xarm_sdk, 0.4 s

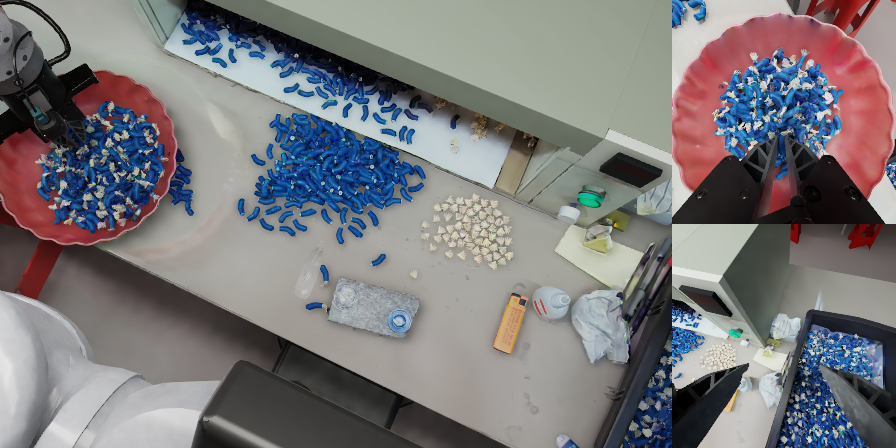R 352 -303 243, 54 14 -83, 26 -97 0, 82. L 220 467 51, -12 -23 -97, -88 48 0, 8. Camera 99 21 914, 19 9 -98, 43 -90 0
right.set_servo_cartesian([352.0, -302.9, 242.9, 179.8, -33.9, 15.0])
right.set_gripper_position(842)
left.set_servo_cartesian([220.1, 466.8, 50.9, 180.0, -14.9, -118.6])
left.set_gripper_position(83)

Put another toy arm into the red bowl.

left.set_servo_cartesian([220.2, 467.3, 65.6, 180.0, -14.8, -119.0])
left.set_gripper_position(223)
